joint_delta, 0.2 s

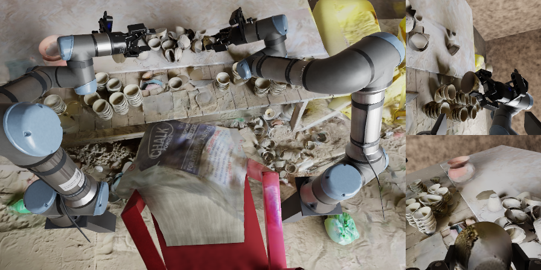R joints -60 -122 -97 2 131 -14, 622 -91 242, 19 87 -45, 93 -30 -19, 66. L joints -93 -98 -118 -1 34 -47, 540 131 353, 41 -85 -33, -3 -38 93, 88. Camera -237 -21 1119, 43 -2 -90, -5 -100 0

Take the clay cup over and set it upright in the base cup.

R474409581738664556460 L409277624868505179500
